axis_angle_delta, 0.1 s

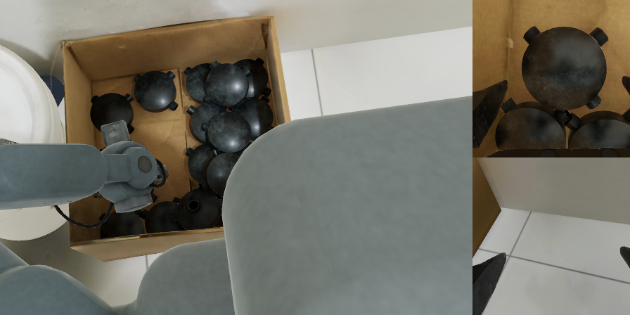R 309 -335 237, 79 21 -57, 26 -97 1, 101. L 304 251 75, 16 13 -98, 16 -98 -10, 100. Camera 36 73 1245, 24 -3 -97, -14 -99 0

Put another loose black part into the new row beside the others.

left position: 0.3 0.2 -1.8; rotation: 0.08 0.97 -0.22 0.2; gripper: 10.1
